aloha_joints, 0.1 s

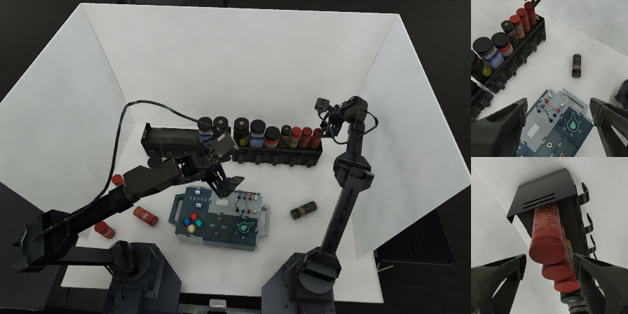R joints -17 44 -44 23 88 -87, 559 -374 205, 12 39 -91, -94 34 2, 52. L joints -62 -24 11 8 55 -6, 205 -24 458, 44 -60 -67, -83 -56 -4, 66. Camera -161 -48 1096, 54 3 -84, 5 -100 0
[-1.082, -0.417, 0.194, 0.137, 0.959, -0.107, 0.99, -0.291, 0.761, -0.763, 0.395, 1.539, -1.513, 0.79]

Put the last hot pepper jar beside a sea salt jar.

[-0.856, -0.385, 0.233, 0.022, 1.123, 0.128, 1.00, -0.293, 0.541, -0.620, 0.285, 1.545, -1.289, 0.81]
